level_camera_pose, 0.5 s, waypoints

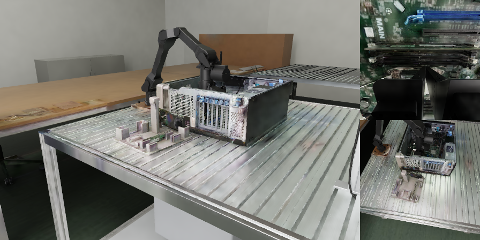R 112 329 1153, 0 100 1, -62 1 -78, 0. Camera 373, 0 30 95, 100 0 0
R528582538500600501438501422000

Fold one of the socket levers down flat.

R512570533481595477440470426000
